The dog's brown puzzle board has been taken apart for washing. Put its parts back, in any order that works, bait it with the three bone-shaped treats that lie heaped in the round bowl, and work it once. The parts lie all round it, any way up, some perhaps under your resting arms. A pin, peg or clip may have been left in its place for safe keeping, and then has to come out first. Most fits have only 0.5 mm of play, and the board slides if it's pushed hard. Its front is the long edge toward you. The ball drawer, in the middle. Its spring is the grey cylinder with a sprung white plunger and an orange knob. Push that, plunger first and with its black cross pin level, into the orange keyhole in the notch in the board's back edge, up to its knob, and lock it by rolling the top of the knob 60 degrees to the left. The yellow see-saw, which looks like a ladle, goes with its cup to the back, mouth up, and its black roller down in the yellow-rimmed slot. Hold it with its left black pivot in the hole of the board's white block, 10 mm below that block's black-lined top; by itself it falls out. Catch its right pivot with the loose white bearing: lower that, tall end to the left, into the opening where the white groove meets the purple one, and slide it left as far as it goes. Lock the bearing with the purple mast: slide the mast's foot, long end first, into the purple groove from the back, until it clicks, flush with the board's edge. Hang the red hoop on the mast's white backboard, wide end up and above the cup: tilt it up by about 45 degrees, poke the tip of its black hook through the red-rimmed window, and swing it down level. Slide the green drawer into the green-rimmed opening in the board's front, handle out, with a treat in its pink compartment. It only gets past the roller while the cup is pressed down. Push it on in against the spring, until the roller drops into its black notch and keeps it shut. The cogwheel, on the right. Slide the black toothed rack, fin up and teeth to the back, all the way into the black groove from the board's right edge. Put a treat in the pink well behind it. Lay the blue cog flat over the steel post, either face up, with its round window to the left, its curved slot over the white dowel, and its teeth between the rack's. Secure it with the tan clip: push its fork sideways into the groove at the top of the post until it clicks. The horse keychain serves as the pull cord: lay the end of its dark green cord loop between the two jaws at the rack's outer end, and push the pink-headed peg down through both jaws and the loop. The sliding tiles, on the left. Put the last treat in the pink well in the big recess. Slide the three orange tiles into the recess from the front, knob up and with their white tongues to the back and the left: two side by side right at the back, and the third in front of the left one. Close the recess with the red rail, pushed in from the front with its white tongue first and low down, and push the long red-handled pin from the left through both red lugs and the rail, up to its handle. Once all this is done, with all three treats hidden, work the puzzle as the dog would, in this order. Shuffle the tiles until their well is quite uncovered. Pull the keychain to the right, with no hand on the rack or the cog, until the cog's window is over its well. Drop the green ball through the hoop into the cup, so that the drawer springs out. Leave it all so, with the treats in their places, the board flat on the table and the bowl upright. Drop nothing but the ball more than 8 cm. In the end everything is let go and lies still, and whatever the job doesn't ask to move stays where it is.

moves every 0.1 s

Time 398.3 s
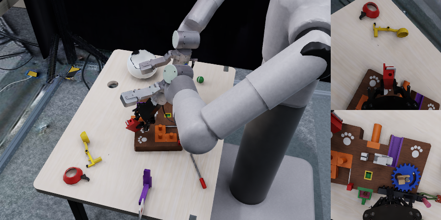C547 R506731485482598496476499597000e559634547 L476725447447585496451473583021e520647375

R487519467500497496500 L513494501507493494490
R488520468500498496500 L513495501507493494490
R495517479500499497500 L519496501509492491490
R500512490 L523495500511490489490
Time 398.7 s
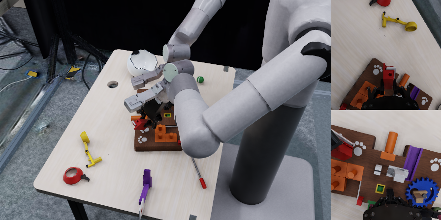C547 R502737477486599496474500596000e553637536 L483723448457590501439471574021e522647372

R502508498 L523495501511489489490e508503485
R502505498 L523495501511489489490
R501503497 L523496502512489489490
R501503497 L523498501512489489490
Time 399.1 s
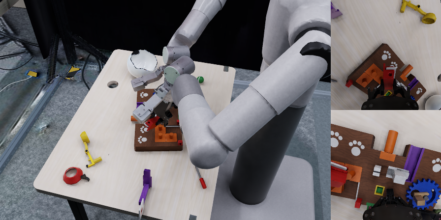C547 R502739477486599496474500596000e553638535 L493722449472595510424471558021e526650366

R502504497e503506497 L524500500511489488490
R502505497e503507497 L524502500511489488490e531524487
R502505497 L524503501511489489490e537528488
R502504497 L528506501512489487490
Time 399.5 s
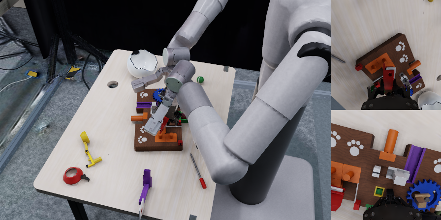C547 R502740477486599497474500596000e554640535 L501723449483597520414476544021e535656361

R501502496 L528506502512489487490
R502502497 L524506499511489489490e540521492
R502502497 L525507500511489488490e548524497
R502502497 L527509501511488487490
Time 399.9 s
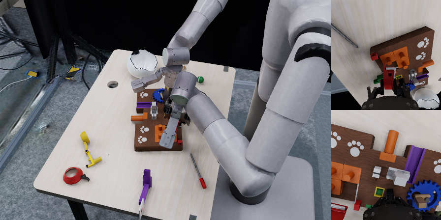C547 R501740477486599496473500596000e554640535 L511725449496594534405486528021e550664358

R502502497 L527511501511488488490
R502502497 L525511501511489489490
R503502497 L517507501507493492490e540514510
R503502497 L509510500504496495490
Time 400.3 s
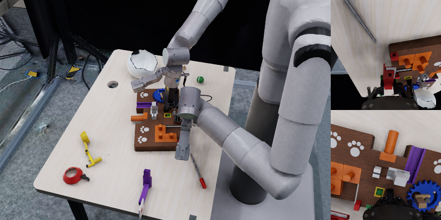C547 R501740477486599496473500596000e554640535 L520729450504589546401498513021e569671361

R503502497 L504512501503497498490
R503502497 L505513500502498498490e521507513
R503502497 L504510500502498498490e522508516
R503502497 L503508501502497498490
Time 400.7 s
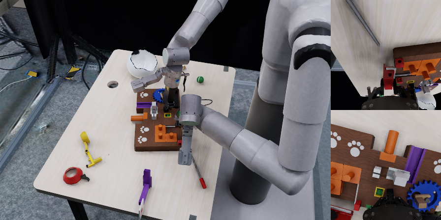C547 R501740477486599496473500596000e554640535 L522734450505587549401500510021e576673365

R503502497 L502507500
R503502497 L501506500501499499490
R503502497 L501505500e512505513
R503502497 L501505500e514505515
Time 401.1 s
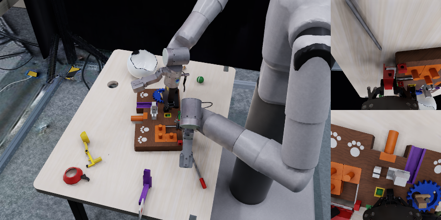C547 R501740477486599496473500596000e554640535 L522736450505587549400500510021e579674367

R503502497 L502504502502498498490
R503502497 L501504500
R503502497
R503502497
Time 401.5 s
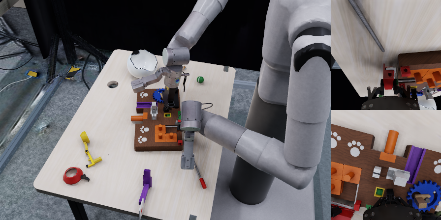C547 R501740477486599496473500596000e554640535 L523737450506586550400502508021e582675369

R503502497
R503502497
R503502497
R503502497
R503502497
R503502497
R503502497
R503502497
R503502497
R503502497
R503502497
R503502497 L499500500
R503502497 L498500500
R503502497 L497500500
R503502497 L497500500
R503502497 L498500500e504502508
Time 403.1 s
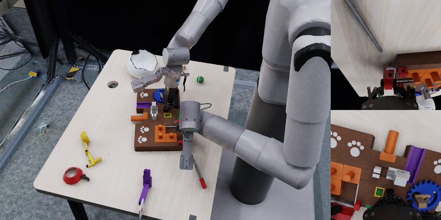C547 R501740477486599496473500596000e554640535 L522738450506586550400502508021e581675370

R503502497 L498500500e505502508
R503502497
R503502497 L500500500
R503502497
R503502497
R503502497 L500499499
R503502497
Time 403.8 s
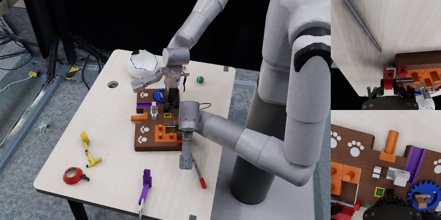C547 R501740477486599496473500596000e554640535 L522737450506586551400502508021e582676372

R503502497 L499499500
R503502497 L499499500
R503502497 L498499499
R503502497 L497499499
R503502497 L496499499
R503502497 L495500499
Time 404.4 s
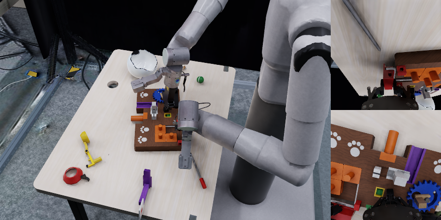C547 R501740477486599496474500596000e554640535 L521737450506586551400502508021e581676372

R503502497 L494500499
R503502497 L494500498
R503502497 L496501498
R503502497 L497501498498499501490
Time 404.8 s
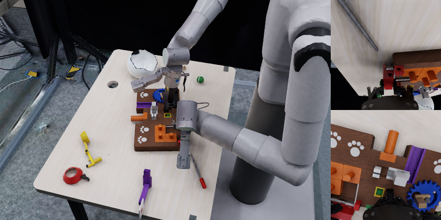C547 R501740477486599496474500596000e554640535 L520737450506586551400502508021e581676372

R503502498 L498502497
R503502498 L498502497
R503502498 L498503497
R503502498 L498503497498499501490
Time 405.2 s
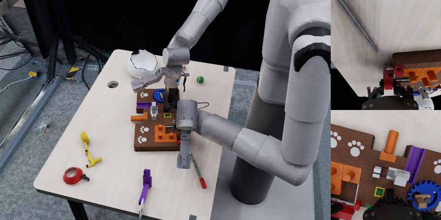C547 R501740477486599496474500596000e554640535 L520737450506586550400502508021e581676372

R503502498 L497502497498496501490
R503502498 L496501498499493500490
R503502498 L495500499500494500490
R503502498 L494500499500497501490
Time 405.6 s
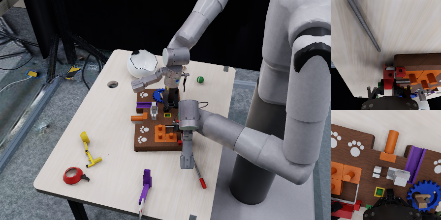C547 R501740477486599496474500596000e554640535 L520738450504587549400503502021e582676373

R503502498 L494500500
R503502498 L493500500500497502490
R503502498 L493500500500497502490
R503502498 L494500499
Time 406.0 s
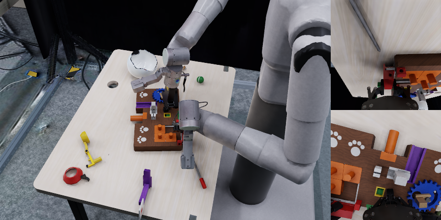C547 R501740477486599497474500596000e554640535 L519738450503587550400503500021e583676373

R503502498 L495500499
R503502498 L495500499
R503502498 L494500499
R503502498 L494500499
R503502498 L495500499
R503502498 L495500499
R503502498 L494500499
R503502498 L494500499
R503502498 L495500499
R503502498 L495500499
R503502498 L494500499
R503502498 L497500499
R503502498 L500500499
R503502498 L503500499
R503502498 L505500499
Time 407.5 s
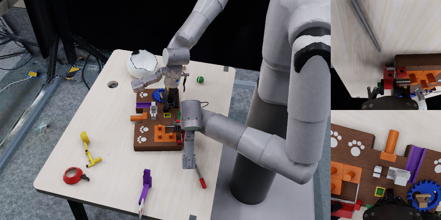C547 R501740477486599497474500596000e554640535 L520738450501587549400501499021e584676373

R503502498 L504500500
R503502498 L504500500
R503502498 L506499500
R503502498 L505500500
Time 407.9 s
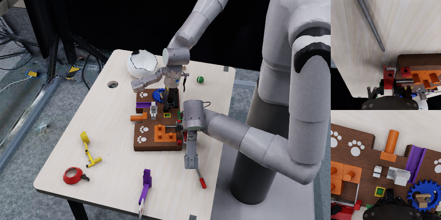C547 R501740477486599497474500596000e554640535 L522738450501587549400501499021e586676373

R503502498 L505500500
R503502498 L506500500
R503502498 L505500500
R503502498 L502500500
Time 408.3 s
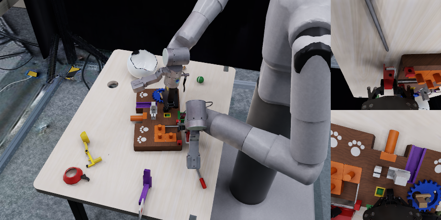C547 R501740477486599497474500596000e554640535 L523738450501587549400501499021e587675372

R503502498
R503502498
R503502498
R503502498
R503502498
R503502498
R503502498
R503502498
R503502498
R503502498
R503502498
R503502498
R503502498 L499500500501503500490
R503502498 L498500500501505500490
R503502498 L497500500501506500490
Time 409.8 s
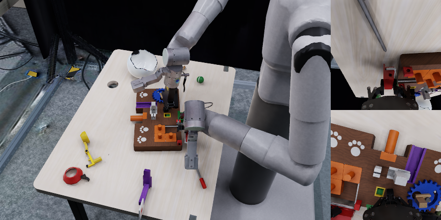C547 R501740477486599497474500596000e554640535 L523737450502587550400501504021e586675372

R503502498 L497500501502506500490
R503502498 L499500501501503500490
R503502498
R503502498
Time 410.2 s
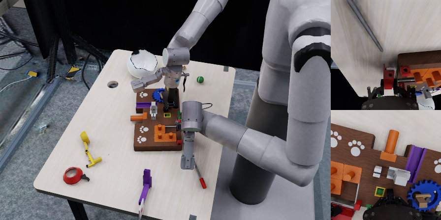C547 R501740477486599497474500596000e554640535 L522737450504586551400500507021e584676371

R503502498
R503502498
R503502498
R503502498
R503502498
R503502498
R503502498
R503502498
R503502498
R503502498
R503502498 L498500500
R503502498 L497500500
R503502498 L497500500
R503502498 L498500500
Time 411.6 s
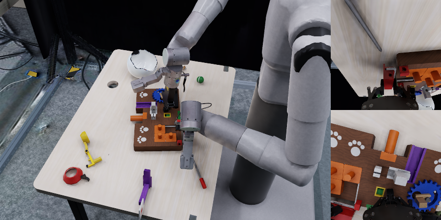C547 R501740477486599497474500596000e554640535 L522737450504586551400500507021e583676372

R503502498 L498500499
R503502498 L498500499
R503502498 L498500499
R503502498 Le503501505
R503502498 Le503501505
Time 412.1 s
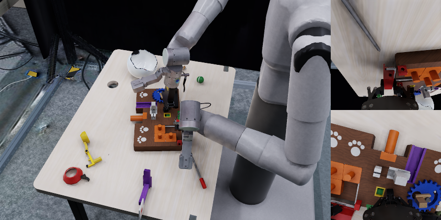C547 R501740477486599497474500596000e554640535 L521737450504586551400500508021e583676372

R503502498 L499500500
R503502498
R503502498
R503502498 L499500499
R503502498
R503502498 L498500499
R503502498 L496500499
R503502498 L496500499
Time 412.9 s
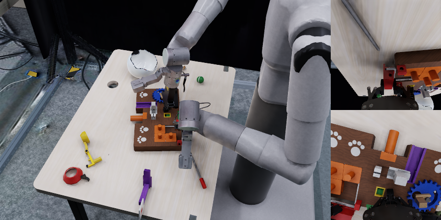C547 R501740477486599497474500596000e554640535 L521737450505586551400501508021e583676373

R503502498 L496500499
R503502498 L495500499
R503502498 L494500499
R503502498 L494501498
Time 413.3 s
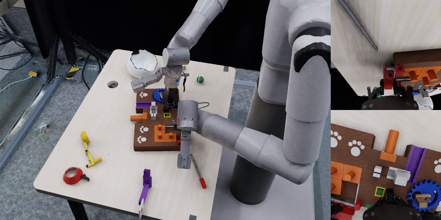C547 R501740477486599496474500596000e554640535 L520737451505586551400501508021e582676373

R503502498 L496502498
R503502498 L497503497
R503502498 L498503497499499500490
R503502498 L498503497
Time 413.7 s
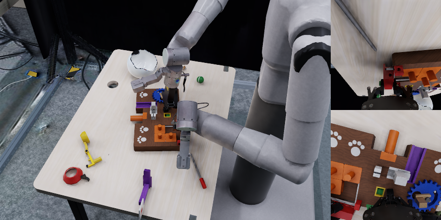C547 R501740477486599496474500596000e554640535 L519737451505586551400501508021e582676374

R503502498 L498503497498499500490
R503502498 L497503497498496501490
R503502498 L496502497499493501490
R503502498 L495501498500494501490
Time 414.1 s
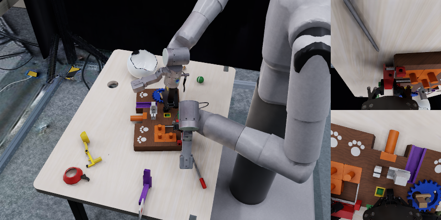C547 R501740477486599496474500596000e554640535 L520738451503586550400501504021e583676374

R503502498 L493500498500496501490
R503502498 L492500498500497501490
R503502498 L492500498499497501490
R503502498 L492500498499497502490
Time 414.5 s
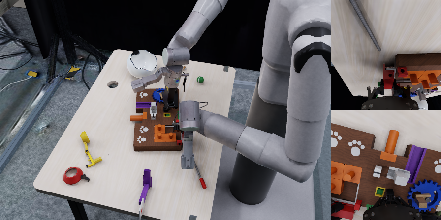C547 R501740477486599496474500596000e554640535 L520738451503586551400503500021e584676375

R503502498 L492500497
R503502498 L492500497
R504502498 L492499498
R504502498 L492499498
R504502498 L492499497
R503502498 L492499497
R503502498 L492499498
R504502498 L493499498
R504502498 L493499497
R504502498 L493499497
R504502498 L493499498
R504502498 L493499498
R503502498 L495499498
R503502498 L498499498
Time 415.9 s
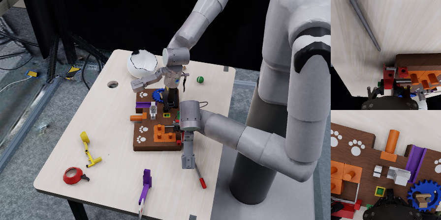C547 R501740477486599496474500596000e554640535 L520738451501586550400502499021e585676375

R503502498 L501499498
R504502498 L503500498
R503502498 L505500499
R503502498 L506501499
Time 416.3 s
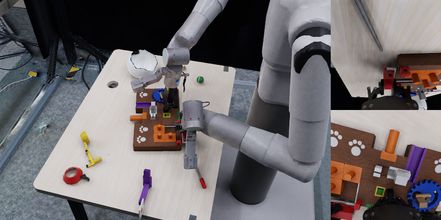C547 R501740477486599496474500596000e554640535 L521738450500586550400501499021e587676374

R504502498 L504500499
R503502498 L505500499
R503502498 L506500499
R503502498 L505501500
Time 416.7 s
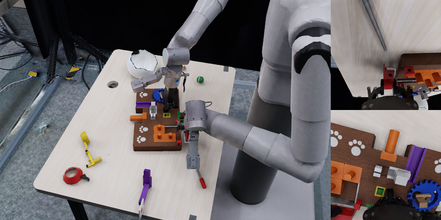C547 R501740477486599496474500596000e554640535 L523737450500586550400501499021e588676374

R503502498 L502501500
R504502498
R504502498
R503502498
R503502498
R503502498
R503502498
R503502498
R503502498
R504502498
R504502498
R503502498
R503502498
R503502498 L499500500501503500490
R503502498 L498499500501506500490
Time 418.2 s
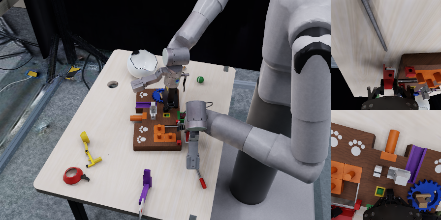C547 R501740477486599496474500596000e554640535 L523738450501586551400500501021e588676373

R503502498 L497499499501507500490
R504502498 L496499500501507500490
R504502498 L498500500501504500490
R503502498
